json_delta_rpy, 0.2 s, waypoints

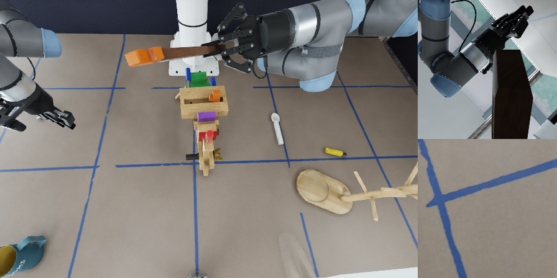R 485 -440 151, 1 -1 -100, -31 -95 0, 32. L 487 34 448, 20 -97 -12, 66 23 -72, 15. Camera 807 5 703, -41 7 -91, 6 100 5

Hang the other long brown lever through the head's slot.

{"right": {"position": {"x": -0.1, "y": 0.0, "z": -0.1}}, "left": {"position": {"x": -47.0, "y": 88.9, "z": -9.8}, "rotation": {"roll": -7.0, "pitch": -5.8, "yaw": -7.1}, "grip": 0.00}}
